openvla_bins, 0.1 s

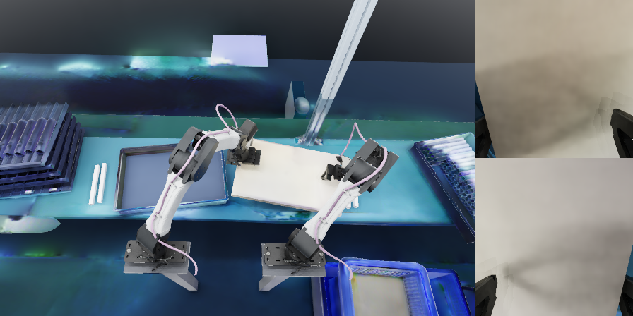R 409 97 1163, -35 32 88, 92 32 24, 89. L 40 22 1166, 24 41 88, 96 2 -27, 90. Camera 1141, 2 -51 -86

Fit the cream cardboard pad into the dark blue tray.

128 128 128 127 128 127 255 128 128 128 127 128 128 254
